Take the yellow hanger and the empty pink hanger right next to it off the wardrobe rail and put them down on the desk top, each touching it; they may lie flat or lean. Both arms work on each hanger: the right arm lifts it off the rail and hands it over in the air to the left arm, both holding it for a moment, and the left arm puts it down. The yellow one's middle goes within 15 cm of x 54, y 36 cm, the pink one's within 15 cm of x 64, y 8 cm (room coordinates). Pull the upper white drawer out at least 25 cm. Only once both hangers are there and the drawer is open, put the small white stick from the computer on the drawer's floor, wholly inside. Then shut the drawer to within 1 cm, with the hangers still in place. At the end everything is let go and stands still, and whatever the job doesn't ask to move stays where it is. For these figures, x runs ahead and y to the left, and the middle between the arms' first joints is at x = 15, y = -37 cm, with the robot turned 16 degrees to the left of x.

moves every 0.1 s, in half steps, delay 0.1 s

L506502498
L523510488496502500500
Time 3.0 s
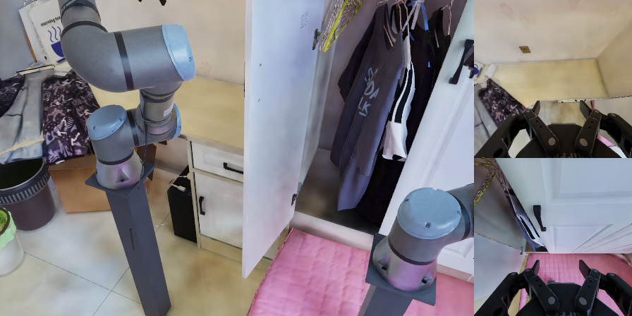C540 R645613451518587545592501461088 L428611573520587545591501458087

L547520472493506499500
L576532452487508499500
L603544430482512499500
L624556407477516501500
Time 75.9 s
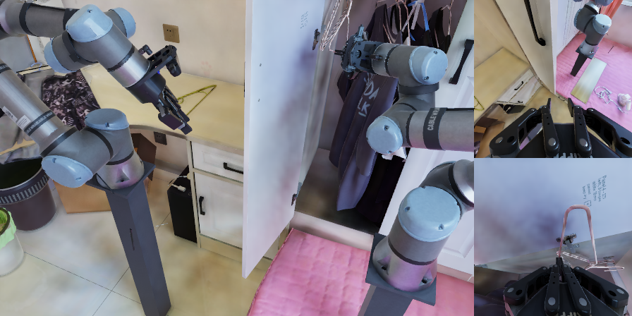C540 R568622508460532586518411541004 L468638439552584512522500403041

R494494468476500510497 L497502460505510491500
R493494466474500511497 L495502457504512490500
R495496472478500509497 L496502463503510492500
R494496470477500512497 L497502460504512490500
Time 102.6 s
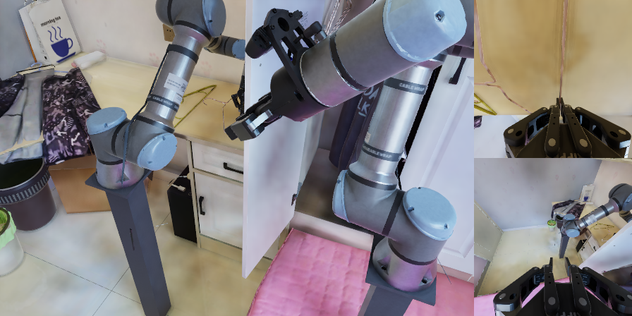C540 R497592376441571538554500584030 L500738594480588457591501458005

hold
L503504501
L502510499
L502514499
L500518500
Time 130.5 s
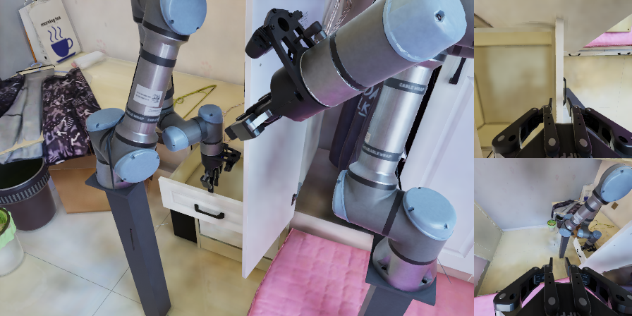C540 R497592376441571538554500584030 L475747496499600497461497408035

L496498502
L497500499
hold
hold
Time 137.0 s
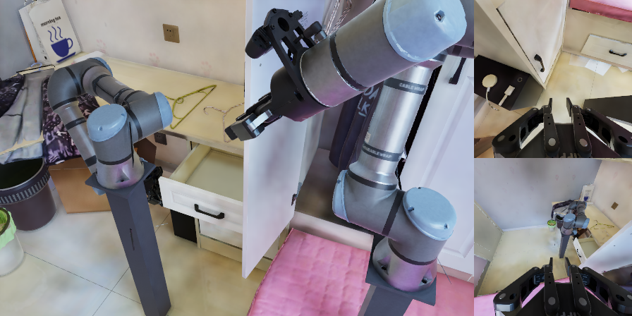C540 R497592376441571538554500584030 L412828554545589499495501400035

L521578705536546531500
L548560714537544528500
L567540697535540522500
L568526667530534516500
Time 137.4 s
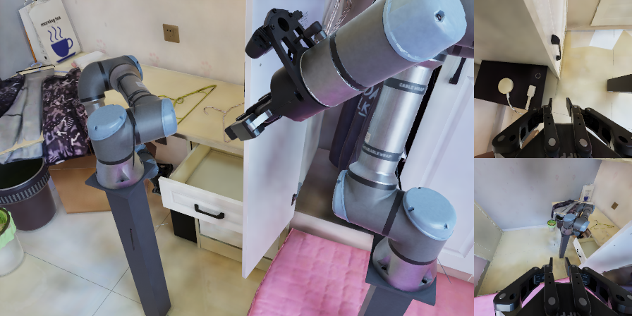C540 R497592376441571538554500584030 L413839580532595506474515405035

L555516620522524511500
L538508573513514506500
L522504539508508503500
L509502518
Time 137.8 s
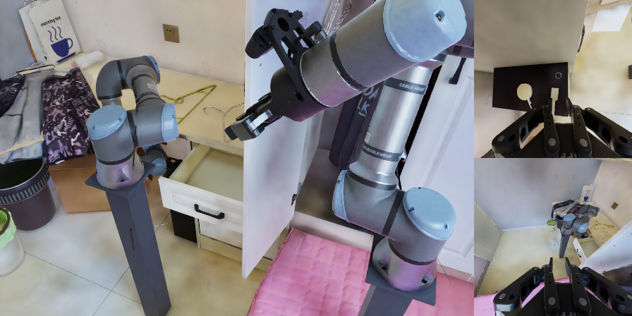C540 R497592376441571538554500584030 L420842596528595512462523410035

L505502507
hold
hold
hold
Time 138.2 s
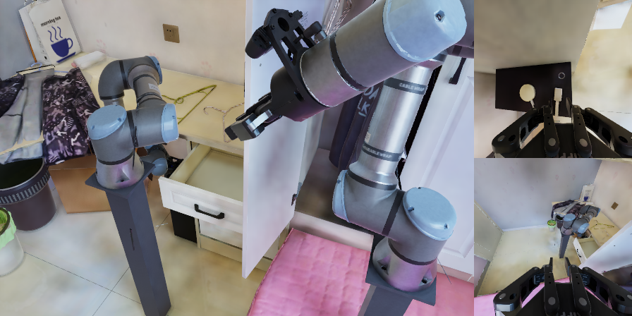C540 R497592376441571538554500584030 L421842598528595513461524411035

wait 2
L503508503489504500500
L509518507483508500500
L510518509483508500500
L512522514479512502500
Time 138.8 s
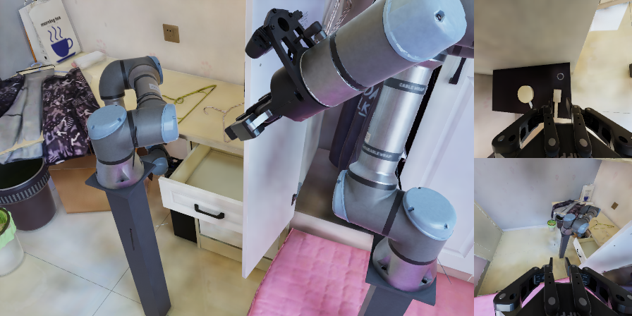C540 R497592376441571538554500584030 L422843598528596510460521411035

L514524518477514503500
L510520515482512503500
L508526514486510502500
L506530510490506502500
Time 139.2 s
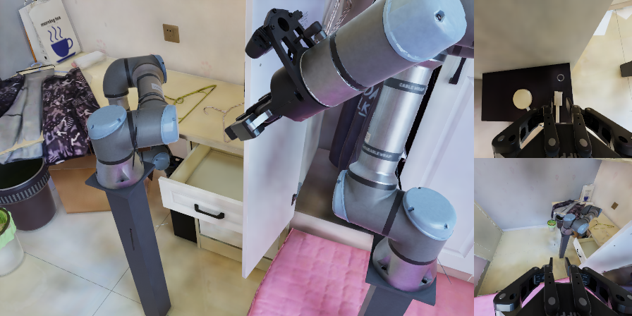C540 R497592376441571538554500584030 L423847599527596499454512412035

L503524507494504500500
L503526501
L502522499
L500520500
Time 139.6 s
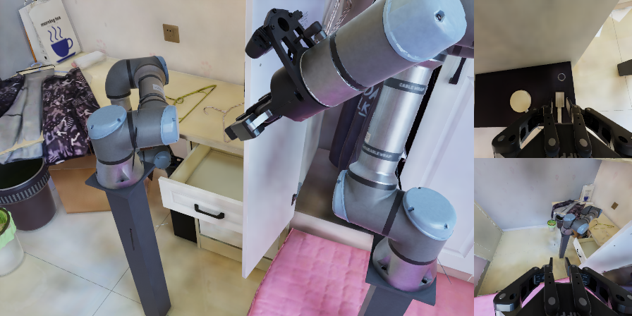C540 R497592376441571538554500584030 L424849600526596496453510412035

L500516500
L500512500
L500508500
L500504500500500500466
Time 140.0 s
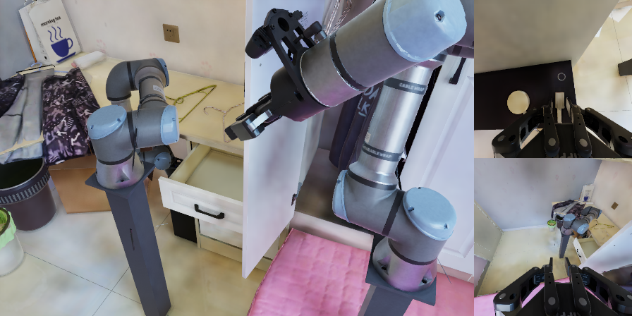C540 R497592376441571538554500584030 L424851600527596496453509412035

L500502500500500500466
L500500500500500500466
hold
L500500500500500500479
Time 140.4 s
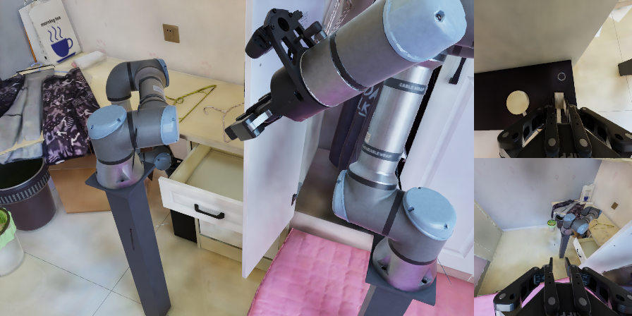C540 R497592376441571538554500584030 L424852600527596496453509412021

L500500500500500500480
L500500500500500500480
L500500500500500500480
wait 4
L500488500
L499476498502498499490
L499470498
L494462500511498500490
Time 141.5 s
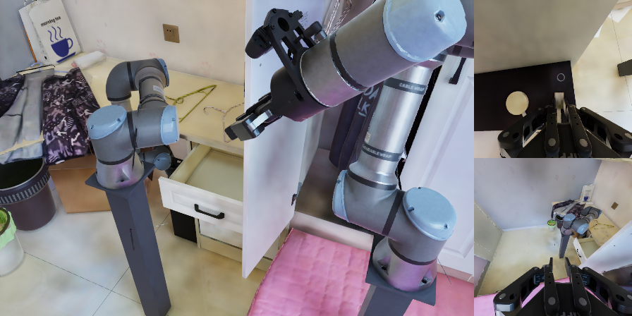C540 R497592376441571538554500584030 L424851599527596496453509412020

L490458496517496500490
L488462496519496499490
L486462493523494499490
L484460492525494498490
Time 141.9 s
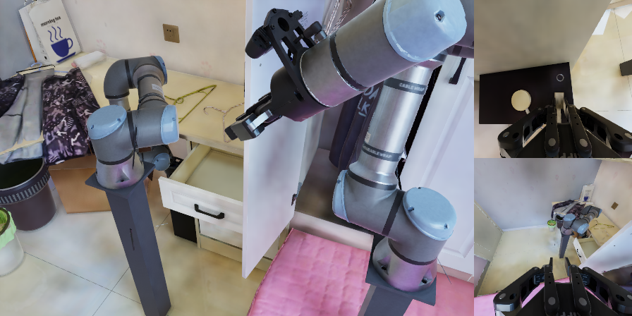C540 R497592376441571538554500584030 L423847598527596501454514412020

L484464492523494499490
L488472492517496500490
L493482492511498500490
L496490495506498500490
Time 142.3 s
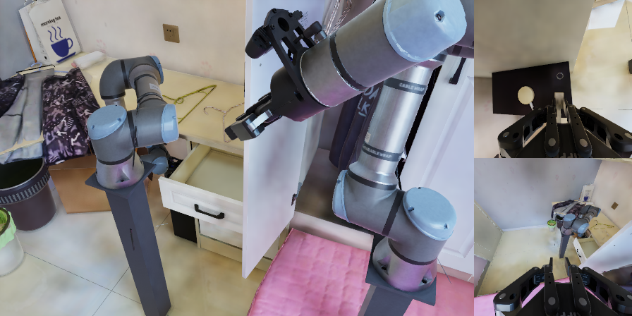C540 R497592376441571538554500584030 L421843598527596511456522413020

L497496497
hold
hold
hold
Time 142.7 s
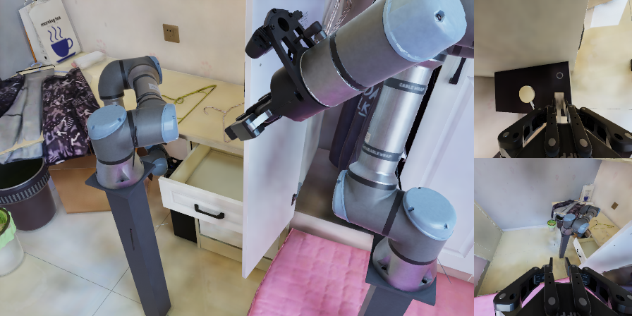C540 R497592376441571538554500584030 L421842597527595513457524413020

hold
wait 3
L495496478496498495490
L485482420489490483490
L482456350480480467490
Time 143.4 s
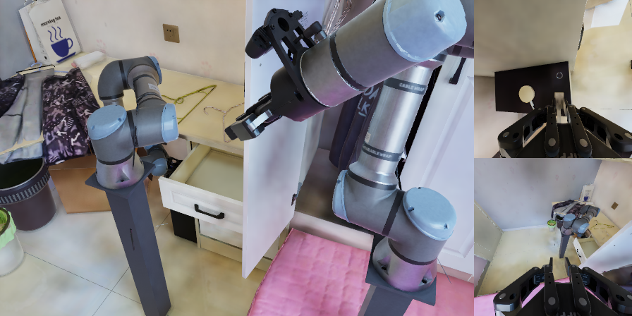C540 R497592376441571538554500584030 L421842596528595513457524413020

L492416294475466450490
L514374274477456438490
L521386328483464448490
L537370358488462449490
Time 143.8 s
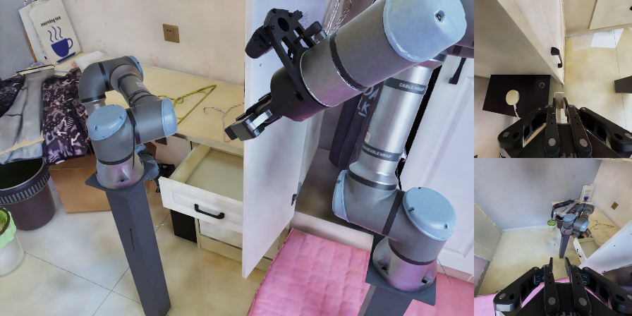C540 R497592376441571538554500584030 L419834574543590508472521407020

L536386403494468459490
L528416437497478471490
L518444465500486483490
L508468484501492491490
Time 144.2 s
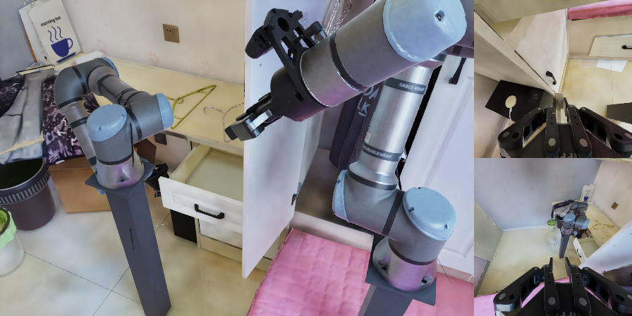C540 R497592376441571538554500584030 L423821560557581511488521403020

L502484495
L500492500
L498496501
hold
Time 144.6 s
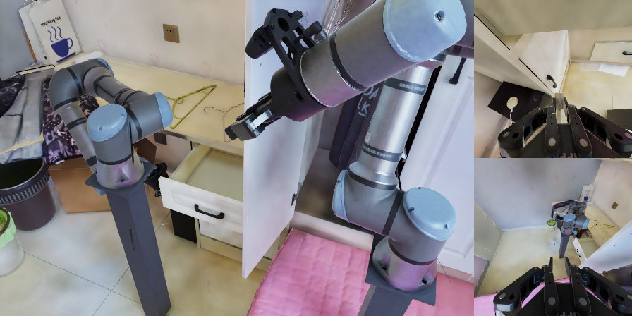C540 R497592376441571538554500584030 L424818558559579513492522403020

hold
L496496502499500503490
L488482503494504507490
L476462505489506515490
L465434505483510526490
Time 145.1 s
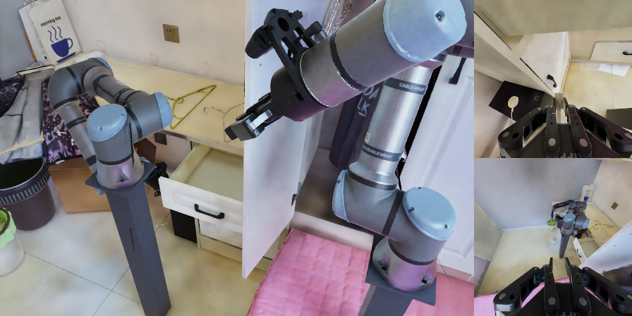C540 R497592376441571538554500584030 L424817559559580512491521403020

L455402507476512538490
L449372508475512549490
L447340507475510560490
L450314503478508567490
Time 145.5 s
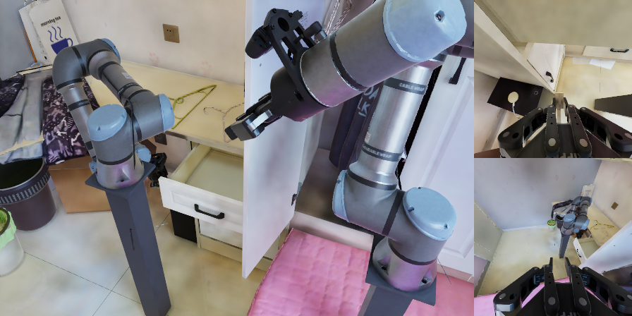C540 R497592376441571538554500584030 L418807560547588503485511402020

L454294497484506573490
L461282488490502577490
L468278479499500576490
L475284471506496573490
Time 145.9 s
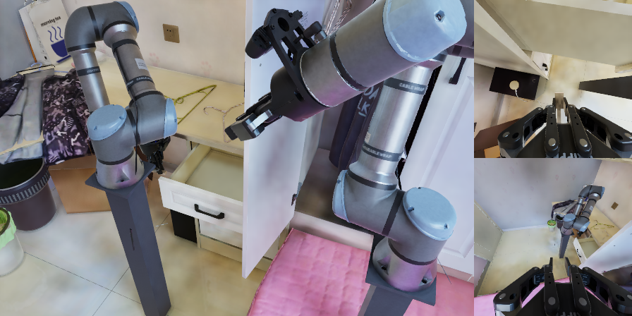C540 R497592376441571538554500584030 L412783560519598494480498402020

L481298464512494566490
L484322461517494558490
L488354464517494547490
L492392471514496533490
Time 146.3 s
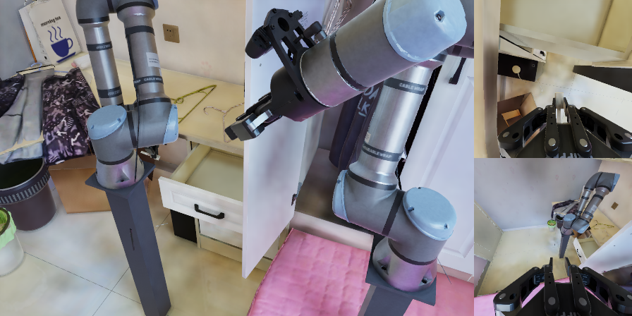C540 R497592376441571538554500584030 L409756556488599499483497401020

L494430481509498522490
L497460488505498513490
L500480494503500507490
L500492496
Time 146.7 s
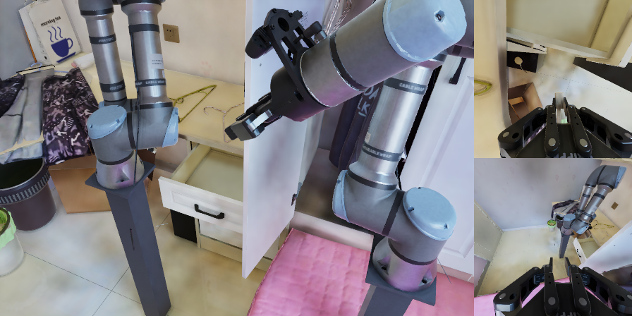C540 R497592376441571538554500584030 L409748553480598502485499401020

hold
hold
L507498501502500499490
L529496503506498498490
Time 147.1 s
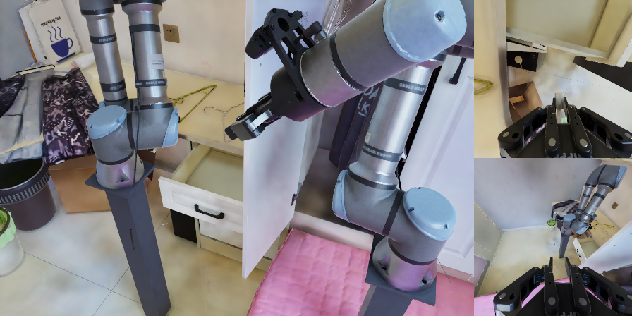C540 R497592376441571538554500584030 L409748553479598503485499401020

L562494505512498497490
L602488502517498495490
L640484495523498493490
L670480483528496489490
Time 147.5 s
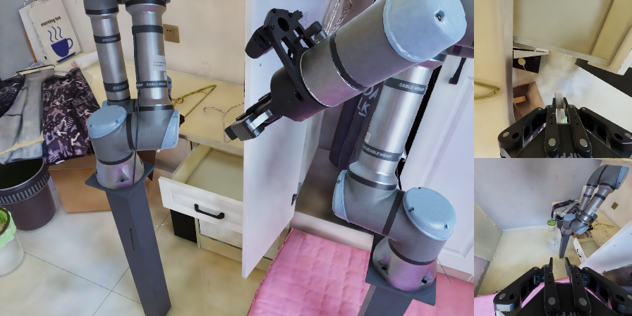C540 R497592376441571538554500584030 L415747553479598507485504401020

L691476466530496484490
L700474449530496479490
L695474434527496476490
L679474425523496476490
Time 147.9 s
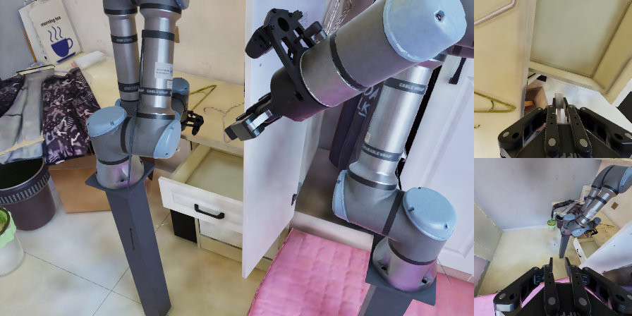C540 R497592376441571538554500584030 L437744550485597518487516402020

L651478426516498476490
L613484439511498480490
L573490457507500486490
L541494475503500492490
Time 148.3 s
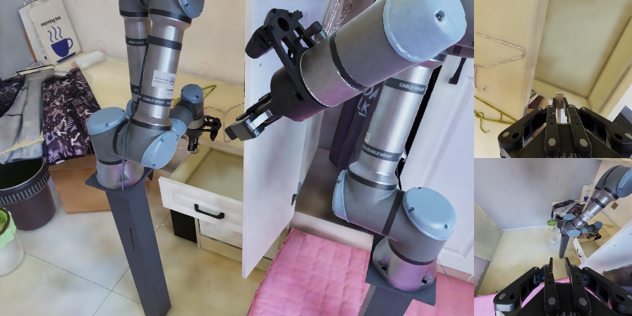C540 R497592376441571538554500584030 L455741542493596526490525404020

L521496487
L510498494
L505500496
hold
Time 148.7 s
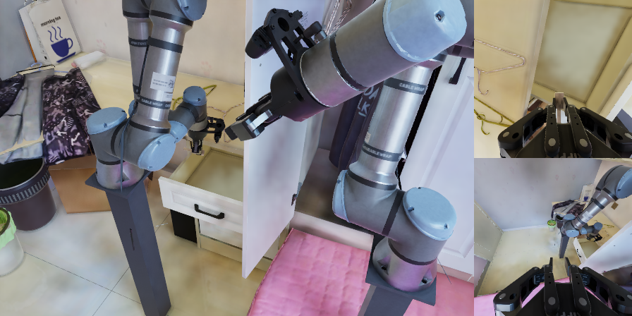C540 R497592376441571538554500584030 L459741540496596527491527404020

hold
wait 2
L505508502499498498490
L517530506497496493490
L538560508493490483490
